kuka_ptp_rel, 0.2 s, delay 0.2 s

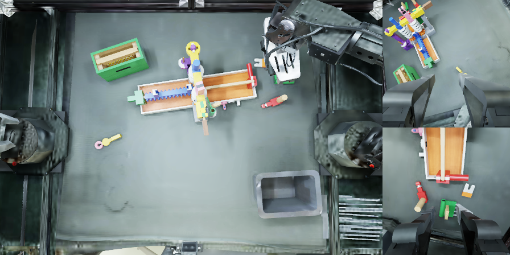R joints -38 3 17 -2 78 134, 201 -208 123, -6 -15 -99, 98 17 -9, 32. L joints -4 -63 32 3 77 20, 11 308 320, 0 -68 -73, -92 29 -27, 32. Camera -5 -7 717, 7 1 -100, 1 -100 0

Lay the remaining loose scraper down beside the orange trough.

R: PTP_REL {A1 -1.88, A2 0.38, A3 1.78, A4 -0.67, A5 -0.52, A6 0.53}
R: GRIP(32.3)
L: GRIP(31.9)
